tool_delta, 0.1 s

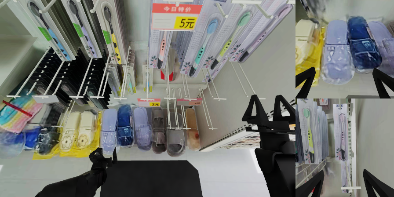R 337 318 184, 1 -31 95, 100 2 -1, 68. L -242 834 131, -1 53 85, 100 0 1, 99. Base. Camera 1056, 0 86 50, 100 0 0

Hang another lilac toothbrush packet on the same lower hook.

R536497513499499500501 L500500500500500500499
